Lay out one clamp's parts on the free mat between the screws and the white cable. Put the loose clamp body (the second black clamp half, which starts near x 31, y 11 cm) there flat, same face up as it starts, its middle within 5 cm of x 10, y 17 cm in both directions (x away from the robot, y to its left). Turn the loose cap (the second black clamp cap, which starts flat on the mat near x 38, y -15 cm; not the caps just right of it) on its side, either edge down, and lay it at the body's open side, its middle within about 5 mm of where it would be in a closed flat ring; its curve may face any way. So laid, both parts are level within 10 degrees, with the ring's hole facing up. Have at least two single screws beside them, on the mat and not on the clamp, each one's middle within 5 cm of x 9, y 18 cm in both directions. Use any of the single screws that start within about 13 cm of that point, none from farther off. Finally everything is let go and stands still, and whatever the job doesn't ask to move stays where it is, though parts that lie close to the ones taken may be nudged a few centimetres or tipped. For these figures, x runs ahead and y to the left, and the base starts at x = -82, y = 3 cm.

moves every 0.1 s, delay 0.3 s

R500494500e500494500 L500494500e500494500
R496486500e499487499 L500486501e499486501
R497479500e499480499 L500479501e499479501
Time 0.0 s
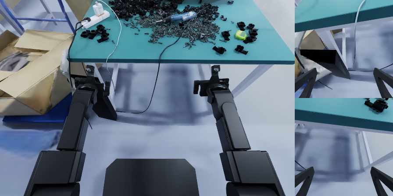C561 R572632348508553585599486499099e579608230 L437633346492553584598517499099e431607229

R498473499e500474499 L500474501e500474501
R498469499e500469499 L501469501e500469501
R497465500e499466499 L500465501e500465501
R498462500e499462499 L501461501e500462501
R498457501e499458499 L501458502e501458500
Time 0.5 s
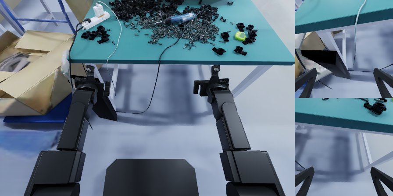C561 R572632348508553584599486499099e579608230 L437632346492554584598517499100e430607229

R499455501e499454499 L501457502e501454500
R499455501e499450499 L500458501e501450500
R499454502e499446499 L500457501e502446500
R499455502e497442499 L501457502e503443500
R499454502e496439499 L502457502e505439500
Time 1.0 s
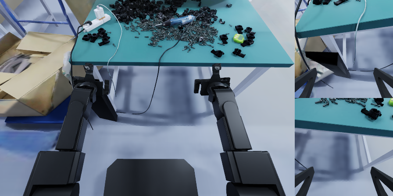C560 R569631350509554583599487498099e576610233 L434630349492554584598517499100e427609232

R499454503e495435499 L502458502e506436499
R499460503503499499500e494438499 L502464502e507439499
R498467503e493442498 L501470503e508442499
R498466502e493438498 L502469502e509439499
R498471501e493441498 L501472502e509442499
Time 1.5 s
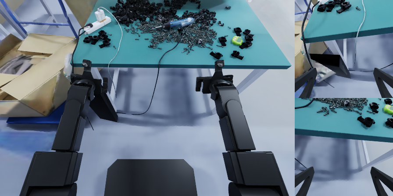C561 R574620345509554584599486498099e582603228 L439620343491554584598517499100e430602227

R498466501e493437498 L501468502e509438499
R499469501e493440497 L501471502e509441499
R499464501e492436497 L501467502e509437499
R499468501e492439497 L501470502e509440499
R499470502e492442497 L501472502e509443499
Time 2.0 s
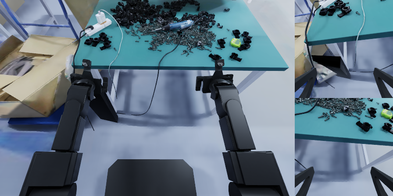C560 R575622348511554584599486496099e581605232 L440622350493554584598517497100e429604234

R500467501e492438497 L501469502e509439499
R500471501e493441497 L500472502e509442499
R500467501e492437497 L501468502e509438499
R500470501e492440497 L500471502e509441499
R500468501e492438497 L501469502e509439499
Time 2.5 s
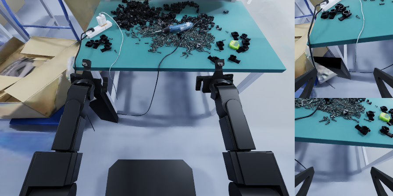C560 R573621350510553584599486497099e580604233 L438621351493554584598517497100e428604234

R500471501e492441497 L501472502e509442499
R500474501e492444497 L501475502e509445499
R500478501e492447497 L501479502e509448499
R499480500e492450498 L501481501e509451499
R499485499e493453498 L500485500e508454499
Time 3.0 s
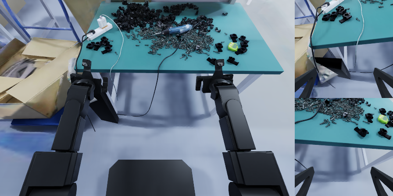C561 R573623350508553585599486499099e581607233 L437623348491553584598517499100e429606231

R499486499e493456498 L500485500e508457499
R499486499e493459498 L500484500e508460499
R499484499e494462498 L501484500e508463499
R499483499e494465498 L500483500e506465499
R498483500e494468499 L499484500e505468499
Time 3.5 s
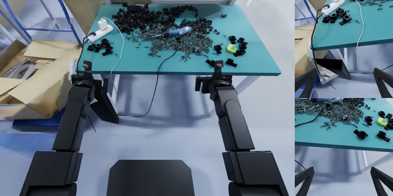C560 R574625349509552585599486498099e581606232 L438625349493553584598518497100e429605232

R498484500e494471499 L499483500e504470499
R498485499e495473499 L500483500e504473499
R501484499e497476499 L500483500e502476500
R501484499e499479499 L500483500e501479500
R500484500e499481499 L500484500e501481500
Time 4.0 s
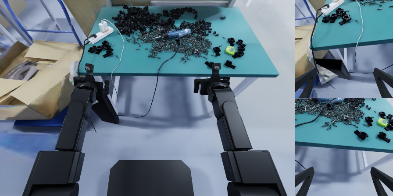C560 R573625353509552585599486499099e581602235 L439626352493553584598517497099e431602235

R499487500e499484499 L500486500e501484500
R499490500e499487499 L500489500e501487500
R499492500e499490499 L500492500e501490500
R499495500 L500495501
R499497500 L501497501
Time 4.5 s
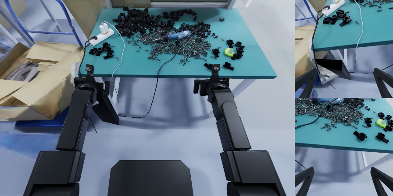C560 R571630351508553585599486499099e579607233 L436630349492554584598517498099e429606232

R499498500 L500498501
R499498500
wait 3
L501499501e500499501
L504497502498498500500e500499505
L508496502495495499500e499498510
L517491505495494499500e498497517
L523487506494494498500e498495523
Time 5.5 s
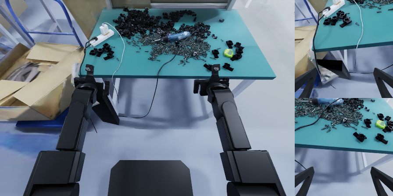C561 R573631345509552585599486499099e580607227 L437632343490555583599517500099e431606228

L527484504493493496500e497494525
L529483501493492495500e497493527
L532484496491493495500e497492528
L533486491490493493500e496491527
L534488488491494492500e496491526
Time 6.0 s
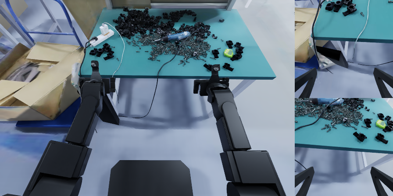C561 R573631345509553585599486499099e580607227 L446631342480569569598512516099e431605236

L533489487492495493500e496490524
L530492485492496493500e497491521
L526492487493498493500e497492518
L519493489495499495500e497493514
L511493494498499498500e497494510
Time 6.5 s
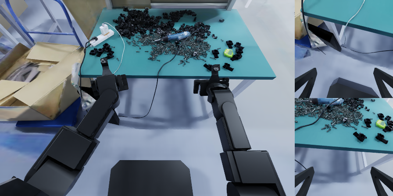C561 R573631345509553585599486499099e580607227 L461629334482585550596503529099e431602247

L505494499e497496505
L501495502
L500495502
L499495502
L500495502
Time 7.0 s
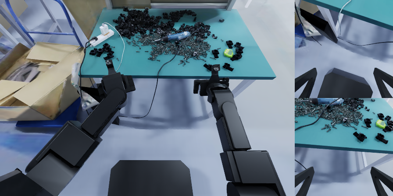C561 R573631345509553585599486499099e580607227 L466629330485588544595500532099e431601251

L499495502
L500496502
L500497501
hold
hold
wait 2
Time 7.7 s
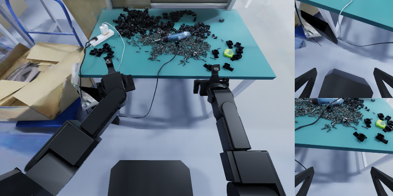C561 R573631345509553585599486499099e581607228 L466628331485588545595500531099e430600251

R496499501499499501500e502499502
R487498503495495503500e505497508
R475494506491489504500e510495516
R464486508489484504500e515492525
R461475510488480503500e520488533
R464471504487477499500e524485535
R467472496487476496500e524483535
R472473490487476494500e523482533
R480475487488477492500e522481530
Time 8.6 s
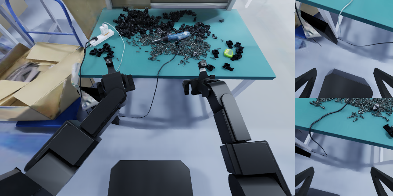C561 R553631342481575564596499529099e584604236 L466628331485588545595500531099e430600252

R489476489491480492500e520482526
R497480491494484493500e517485520
R502486496498490494500e513489512
R505490501501496497500e509493506
R505492503
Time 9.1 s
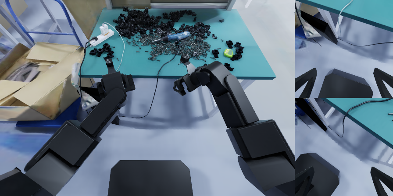C561 R540624334470589534578503562099e591599248 L466628331485588545595500531099e430600252

R506492504
R506492503
R506492504
R506492504
R505493504
R502495502
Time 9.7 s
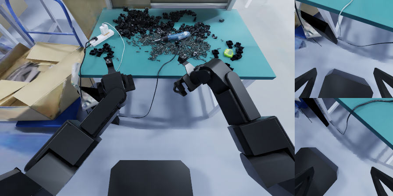C561 R540623333471590532576501565099e592597250 L466628331485588545595500531099e430600252

R500498500
hold
hold
B504498501
B509495502
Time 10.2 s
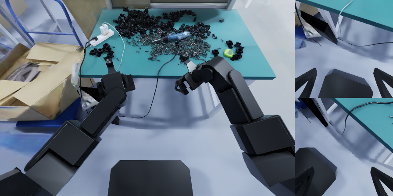C561 R542622334471590533576500565099e594597251 L466628331485588545595500531099e431600252

B513493503
B516491503
B518491503
B518490503
B518490503
B518490503
B518490504
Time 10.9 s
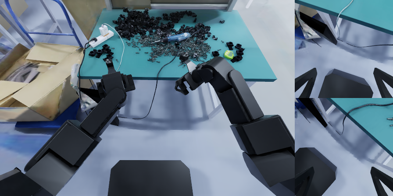C560 R540620340472590534576500565099e592595256 L465626337485588545595500530099e428599259

B518491504
B518491504
B518491504
B518490503
B518490503
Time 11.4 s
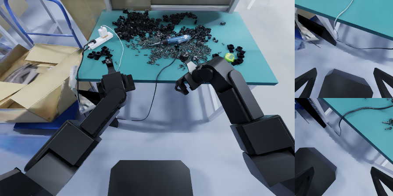C561 R540622339472590533576500565099e592596256 L465628336485588545595500531099e429600257

B518490504
B518490504
B518490504
B518490503
B518490503
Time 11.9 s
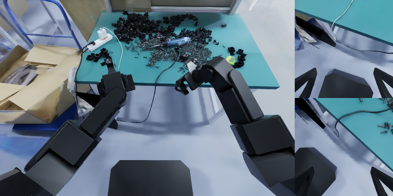C561 R541622339472590533576500565099e593597256 L466628336485588545595500531099e430601257

B518490504
B518490504
B518491504
B518491504
B518491503
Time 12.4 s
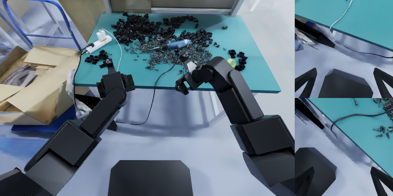C561 R542623339471590533576500565099e594598256 L466629336485588545595500531099e431602257

B518490503
B518490503
B518490504
B518490504
B518490504
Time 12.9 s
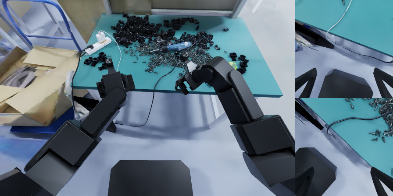C560 R539618344472590533576500565099e591593261 L463624342485588545595500531099e428597263

B518490504
B518490503
B518490503
B518490504
B518490504
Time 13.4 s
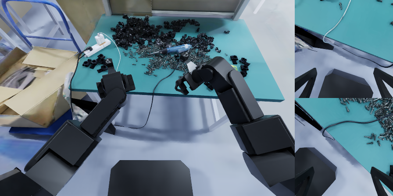C561 R542622338471590533576500566099e594597256 L466628335485588545595500532099e431601256

B518491504
B518491503
B518491503
B518490504
B518490504
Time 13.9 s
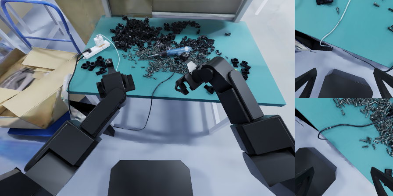C560 R541620340472590534576500565099e593595257 L465626338485588545595500531099e429599259

B518490504
B518490504
B518490503
B518490503
B518490503
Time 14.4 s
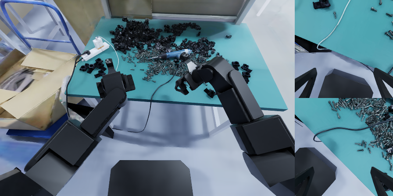C560 R543622338471590533576500565099e595597255 L467628335485588545595500531099e432601256

B518490504
B518490504
B518490504
B518491504
B518491503
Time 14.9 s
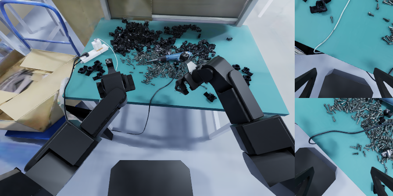C561 R541621339471590533575500566099e594596257 L466627335485588545595500532099e431600256

B518491503
B518490503
B518490504
B518490504
B518490504
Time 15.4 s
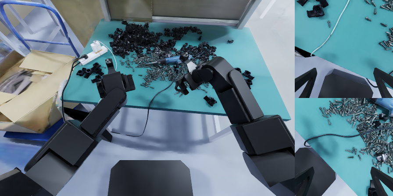C560 R541622339472590534576500565099e593597256 L466628336485588545595500531099e430601257

B518490504
B518490504
B518490503
B518490503
B518490503
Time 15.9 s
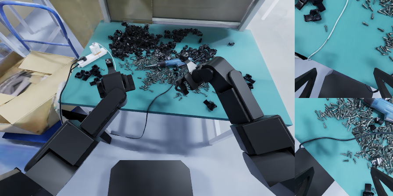C561 R540622337471590533576500565099e592597254 L465628334485588545595500531099e429601255

B518490503
B518490504
B518490504
B518490504
B517491504
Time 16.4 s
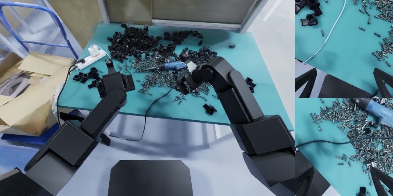C560 R540622339472590534577500564099e591596256 L464628337486588546595500530099e428600259

B517491503
B517491503
B518490504
B518490504
B518490504
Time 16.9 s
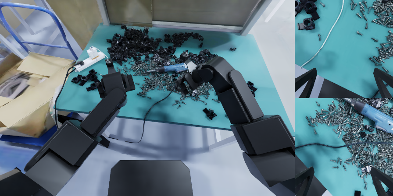C561 R544624340471590533576500565099e596599257 L469630337485588545595500531099e433603258

B518490504
B518490504
B518490503
B518490503
B518490503
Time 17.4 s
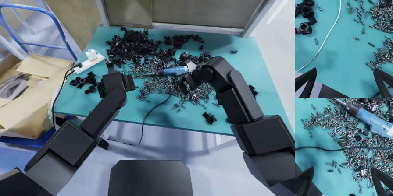C560 R540621340471590533575500566099e593596258 L464627337485588545595500532099e429600258

B518490504
B518490504
B518490504
B518490504
B518490503
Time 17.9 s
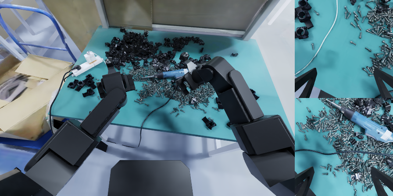C560 R537622340472590534577500564099e588597256 L462628338486588546596500530099e425601260

B518490503
B518490504
B518490504
B518491504
B518491504
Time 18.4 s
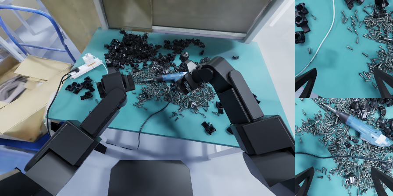C560 R540616337471590533575500566099e593591254 L465622334485588545595500532099e429594254

B518491503
B518490503
B518490504
B518490504
B518490504
